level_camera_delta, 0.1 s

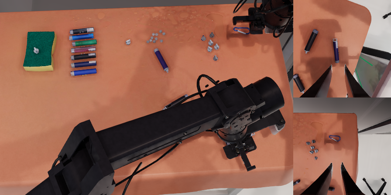R 268 753 515, -1 97 24, 100 0 5, 17. L 183 798 266, 22 97 8, 31 1 -95, 26. Camera 850, 0 91 42, 100 0 0

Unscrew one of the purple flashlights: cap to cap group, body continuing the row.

R500500500500500500499 L499504504503499501499
